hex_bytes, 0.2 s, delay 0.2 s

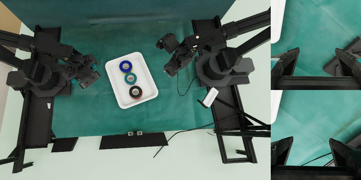R 187 653 291, -1 100 0, 75 1 66, 67. L -244 663 267, -1 100 -1, -76 -1 -65, 67. Camera 807, -1 96 28, 100 1 0

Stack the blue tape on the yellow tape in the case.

7FD7FB7FE800800800000800800800800800800019
